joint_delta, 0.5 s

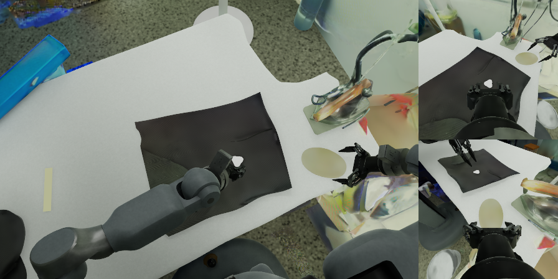R joints -72 -9 -37 86 57 28 -24, 215 -522 9, 39 40 -83, 71 -70 0, 102. L joints 11 -75 64 -95 -83 40 -30, 377 -221 58, 24 -55 -80, -89 -45 4, 59. Camera 159 -12 1159, 28 -14 -95, -45 -89 0

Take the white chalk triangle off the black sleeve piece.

R497479495511511508495500 L507489515529519485517499
